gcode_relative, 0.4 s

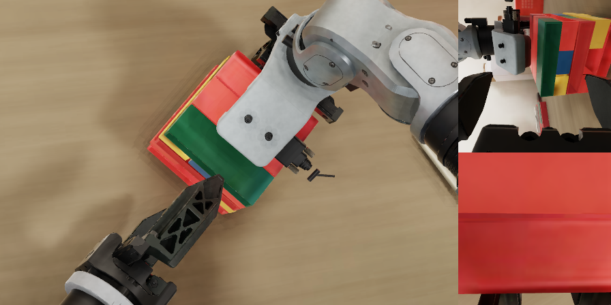R 326 -10 35, 5 -3 -100, 46 89 0, 27. L 196 56 96, 86 -46 -21, -19 9 -98, 82. Camera 101 194 703, 22 -25 -94, 20 -93 29

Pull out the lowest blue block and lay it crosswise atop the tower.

T1 G91 G1 X0.6 Y-0.7 Z-0.1 A-0.6 B-0.6 C0.0 S24.0
T2 G91 G1 X0.0 Y0.0 Z0.0 A0.0 B0.0 C0.0 S81.8
